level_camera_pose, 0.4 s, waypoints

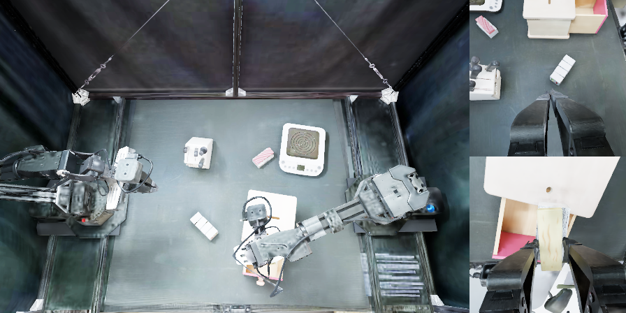R 104 898 57, 20 98 9, 96 -21 17, 25. L -201 789 208, 70 71 -6, -8 0 -100, 0. Camera 1057, 1 94 35, 100 -1 0
R526724264520598509596479517025 L450697302570571494492500400000

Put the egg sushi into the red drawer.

R527724259525596511596476490000
